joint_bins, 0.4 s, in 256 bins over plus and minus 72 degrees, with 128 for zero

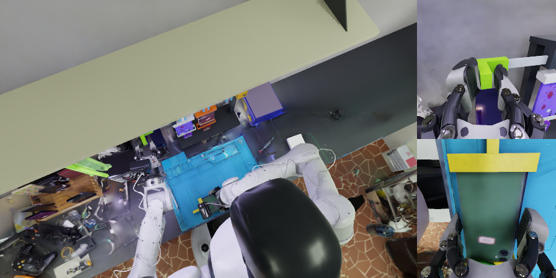R joints -34 -65 0 -117 -43 2 76, 199 42 13, -1 30 -95, 100 1 -1, 89. L joints -101 50 114 -118 56 24 5, 518 208 324, 95 -19 26, -19 -98 -1, 22. Camera 190 89 1228, 24 -11 -96, -41 -91 0

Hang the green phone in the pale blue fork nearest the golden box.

141 127 129 119 141 136 134 141 128 128 128 128 128 128 128 44
